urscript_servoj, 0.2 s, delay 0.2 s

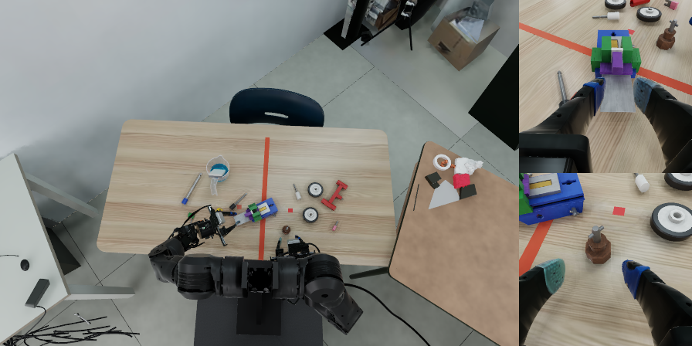R joints -28 26 -42 80 31 -26 27, 161 -105 49, 86 15 -49, 15 -99 -3, 53. L joints -16 -40 67 50 -15 -25 -51, 232 99 76, 40 -87 -30, -91 -42 0, 26. Camera -41 -6 1324, 35 1 -94, 2 -100 -1
servoj([-0.4814, 0.4517, -0.7297, 1.4007, 0.5343, -0.4518, 0.4713]) # right
rq_move(108) # right
servoj([-0.2740, -0.7009, 1.1652, 0.8814, -0.2596, -0.4338, -0.8844]) # left
rq_move(183) # left

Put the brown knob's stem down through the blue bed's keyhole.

servoj([-0.4828, 0.3966, -0.6837, 1.3423, 0.4747, -0.4268, 0.4665]) # right
rq_move(106) # right
rq_move(182) # left
